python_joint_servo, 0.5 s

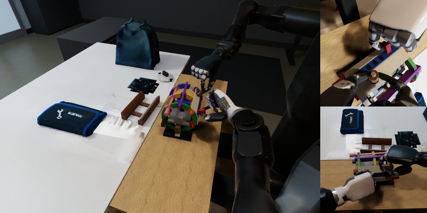R joints -78 -49 95 -24 -2 11 -16, 369 -3 161, 7 49 -87, 36 80 48, 15, tips 9 94 175, 10 131 186, -6 89 119, -24 94 123, -44 99 121. L joints -43 48 -69 -43 98 -4 -28, 360 65 112, 84 -7 -54, -2 -100 8, 12, tips -13 106 175, -12 144 177, 3 103 116, 23 104 115, 41 111 118. Camera 312 608 570, 28 -72 -63, -93 -36 0
right.servo_j([-1.366, -0.860, 1.666, -0.415, -0.028, 0.191, -0.286])
right.gripper.move(0.015)
right.move_thumb(0.009, 0.094, 0.175)
right.move_index(0.010, 0.131, 0.186)
right.move_middle(-0.006, 0.089, 0.119)
right.move_ring(-0.024, 0.094, 0.123)
right.move_little(-0.044, 0.099, 0.121)
left.servo_j([-0.747, 0.839, -1.201, -0.744, 1.718, -0.072, -0.487])
left.gripper.move(0.012)
left.move_thumb(-0.013, 0.106, 0.175)
left.move_index(-0.012, 0.144, 0.177)
left.move_middle(0.003, 0.103, 0.116)
left.move_ring(0.023, 0.104, 0.115)
left.move_little(0.041, 0.111, 0.118)

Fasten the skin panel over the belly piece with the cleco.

right.servo_j([-1.358, -0.856, 1.672, -0.404, -0.034, 0.187, -0.296])
right.gripper.move(0.000)
left.servo_j([-0.749, 0.834, -1.198, -0.746, 1.723, -0.070, -0.491])
left.gripper.move(0.000)
left.move_thumb(-0.013, 0.105, 0.175)
